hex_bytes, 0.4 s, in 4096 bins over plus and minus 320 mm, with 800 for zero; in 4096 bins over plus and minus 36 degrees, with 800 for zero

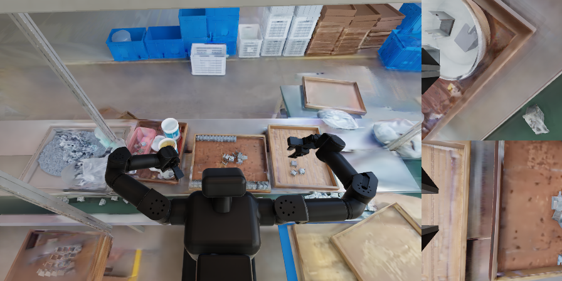R 461 1058 613, -34 93 18, 4 -17 98, 39. L -340 1189 570, -47 88 1, -69 -36 -63, 1. Camera 1274, -2 83 56, 100 2 0

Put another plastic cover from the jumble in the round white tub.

800800800800800800A4E8087EA86998680376CFFF
